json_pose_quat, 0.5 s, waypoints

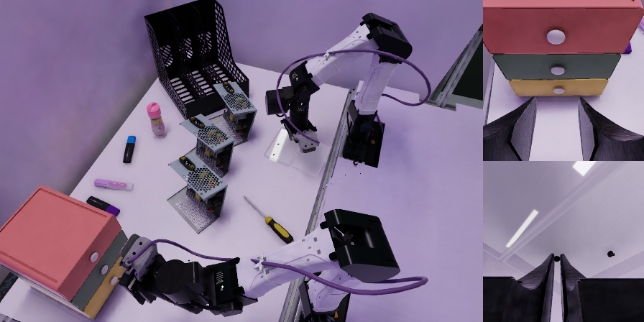R 203 -209 17, -12 12 -99, 78 62 -2, 5. L 404 421 201, 98 -7 -18, -7 -100 0, 38. Camera 84 595 942, 21 -57 -80, -94 -35 0
{"right": {"position": [0.203, -0.209, 0.017], "rotation": [0.081, -0.433, -0.897, -0.030], "gripper": 0.005}, "left": {"position": [0.404, 0.421, 0.201], "rotation": [0.024, 0.768, -0.027, 0.639], "gripper": 0.038}}

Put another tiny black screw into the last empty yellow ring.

{"right": {"position": [0.227, -0.186, 0.098], "rotation": [-0.057, -0.572, -0.814, -0.084], "gripper": 0.000}, "left": {"rotation": [0.024, 0.768, -0.027, 0.640]}}
